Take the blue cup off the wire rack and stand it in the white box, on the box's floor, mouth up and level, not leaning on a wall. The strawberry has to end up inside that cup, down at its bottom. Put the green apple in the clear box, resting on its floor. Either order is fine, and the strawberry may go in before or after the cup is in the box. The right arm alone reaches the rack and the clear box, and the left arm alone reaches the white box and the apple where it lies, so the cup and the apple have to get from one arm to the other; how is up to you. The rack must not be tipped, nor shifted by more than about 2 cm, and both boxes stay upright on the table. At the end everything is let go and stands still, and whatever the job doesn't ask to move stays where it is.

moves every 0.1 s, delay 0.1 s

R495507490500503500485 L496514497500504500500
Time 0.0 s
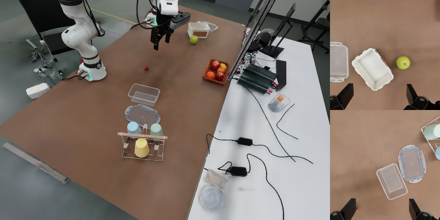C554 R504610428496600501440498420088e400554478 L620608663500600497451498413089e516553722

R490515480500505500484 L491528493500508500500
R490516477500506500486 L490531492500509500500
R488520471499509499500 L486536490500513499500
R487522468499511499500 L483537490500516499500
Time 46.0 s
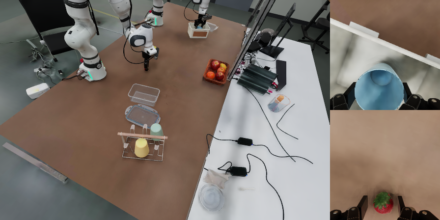C554 R478716517499600500495500400054e414558490 L610703686500600501413500450077e528558719

L501498499
L501498499
L501499499
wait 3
R500499499500501500460 L501500500500500501514
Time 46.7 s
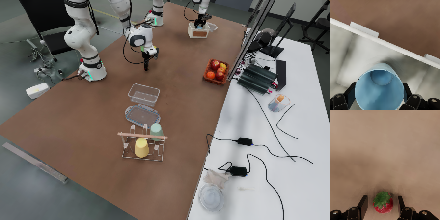C554 R477716517499600500495500400054e414558490 L610703686500600500413500450077e528558719

R500499499500501500460 L501500500500500501512
R500499499500500500460 L501500500500500500512
R500499499500500500464 L501500500500500500508
R499500499500500500470
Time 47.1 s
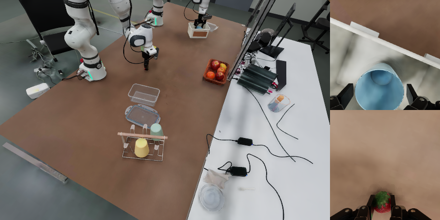C554 R478716517499600500494500400030e414558490 L610703686500600500413500450088e527558719

R499500499500500500470
R499500499500500500470
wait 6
L500492500
L500483500
R500487500 L500472500
R500474500499502500490 L500464500
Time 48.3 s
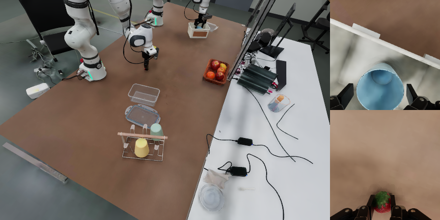C554 R478716517500600501494501400030e413557490 L611700685500600500413500450088e525557720

R510459507499505500490 L498455500
R519447513499507500490 L497451501
R529451521499509500490 L493456496500499500500
R535459527499509500490 L488463492
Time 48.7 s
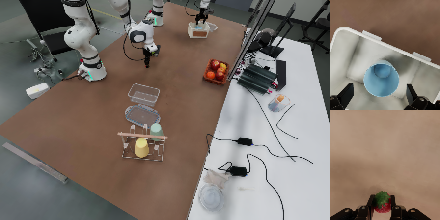C554 R482705519501600500487500401030e407555492 L611687685500600499413499450088e518554723

R537470532500511501490 L485471487
R538481536501512502490 L481479482501497500500
R540489538502512503490 L478485479501496500500
R542496540502512503490 L476489477501495500500
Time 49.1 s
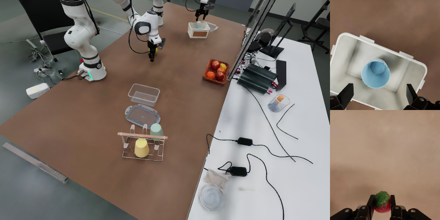C554 R492696526503600499475500403030e406555493 L606678680499600499413499451088e512552726

R533502531502509504490 L482494483501496499500
R535506530501509504490 L480496483501496499500
R537507530501511504490 L478497482501496499500
R543505534500513503490 L474497480501495499500
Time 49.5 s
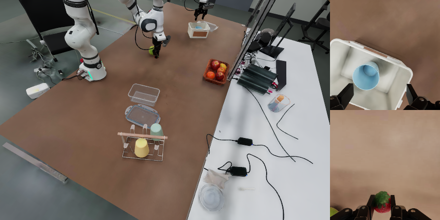C554 R500695534502600500465501406030e413558493 L602676674499600500414499450088e509552726

R534505528500509503490 L478498485500496499500
R535506529500509503490 L477499485500496499500
R537507529500510503490 L475499484500495499500
R542506532500513503490 L472500480500495500500
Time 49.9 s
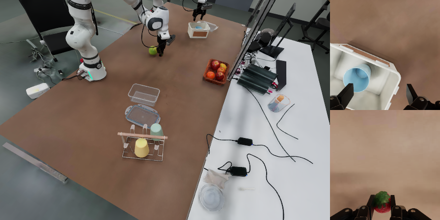C554 R509695541502600501454502411030e421562494 L597675668500600500414499448088e507551725

R534506526499509503490 L477500484500496500500
R536508527499510503490 L476500483500496500500
R538508528499511503490 L476501483500495499500
R543508532499513503490 L472501480500495499500
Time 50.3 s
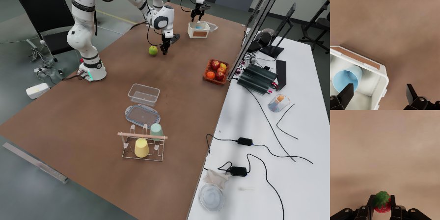C554 R518695548502600501444502417030e428567496 L592674662499600500415499447088e506551725

R534508526499509503490 L477501485500495499500
R536510527499509502490 L477501484500496499500
R538512527499510502490 L476502483500495499500
R542512530498512502490 L473502479500495499500
